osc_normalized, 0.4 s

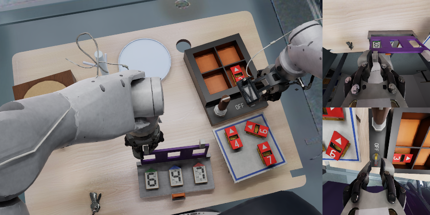R 425 -303 87, -6 32 -94, 98 18 0, 23. L 321 38 153, -20 0 -98, -7 -100 1, 13. Camera 128 39 1029, 32 -7 -95, -21 -98 0

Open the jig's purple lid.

[0.000, 0.000, 0.000, 0.000, 0.000, 0.000, 0.62, 0.193, -0.016, -0.087, 0.006, -0.048, 0.004, 0.89]
